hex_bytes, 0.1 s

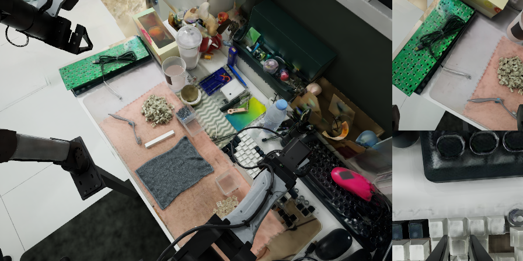R 260 760 164, 32 92 24, 56 2 -83, 18. L -322 477 445, 17 89 42, 92 1 -40, 98. Camera 785, 0 93 37, 100 0 0

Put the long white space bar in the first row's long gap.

8667F5756809861801D0F800800800800800800000
